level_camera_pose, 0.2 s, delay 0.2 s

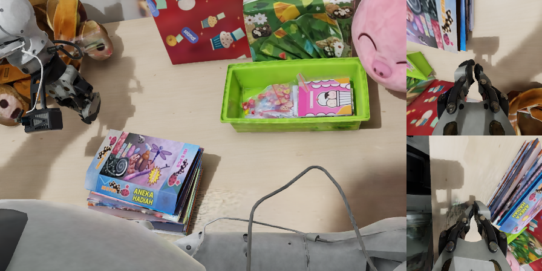R -256 710 261, -23 90 36, -24 -41 88, 0. L -388 654 556, 25 96 -14, -95 27 19, 0. Camera 741, -19 80 57, 97 24 0
R436678315477590536476459588000 L403663389525596486405527519000

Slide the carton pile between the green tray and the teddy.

R425680321476589540503460591001 L415667391512598485403515517000
